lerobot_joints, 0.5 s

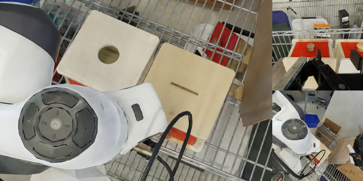R joints 66 39 -75 -141 80 143 -73, 497 -131 167, 28 -2 -96, -2 100 -2, 57. Camera 328 -244 888, 32 16 -93, 46 -89 0
{"j1.pos": 65.6, "j2.pos": 39.2, "j3.pos": -75.2, "j4.pos": -140.5, "j5.pos": 80.4, "j6.pos": 143.2, "j7.pos": -73.2, "grip.pos": 65}

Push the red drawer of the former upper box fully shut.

{"j1.pos": 65.9, "j2.pos": 35.5, "j3.pos": -76.1, "j4.pos": -142.5, "j5.pos": 77.9, "j6.pos": 142.7, "j7.pos": -71.8, "grip.pos": 99}
